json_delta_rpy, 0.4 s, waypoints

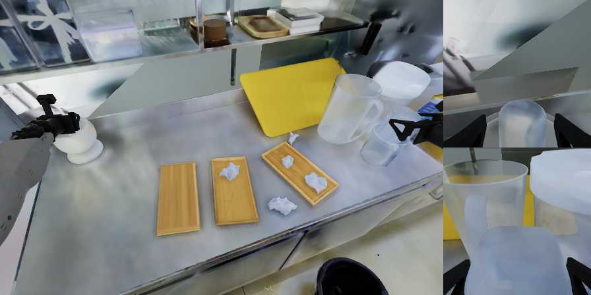R 697 -584 206, 95 25 -21, 26 -97 0, 89. L 833 596 155, 92 9 -38, 9 -100 -2, 61. Base. Head -4 47. Camera 164 54 683, 68 -3 -74, -5 -100 0

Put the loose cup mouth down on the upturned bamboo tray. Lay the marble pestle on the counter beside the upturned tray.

{"right": {"position": {"x": 5.5, "y": 1.7, "z": -0.6}, "rotation": {"roll": -0.1, "pitch": 0.1, "yaw": -0.3}, "grip": 1.00}, "left": {"position": {"x": 4.3, "y": -0.1, "z": -0.6}, "rotation": {"roll": 0.1, "pitch": 0.0, "yaw": 0.0}, "grip": 0.69}, "base": {"forward": -0.2, "left": -0.1, "turn_left": 0.0}}
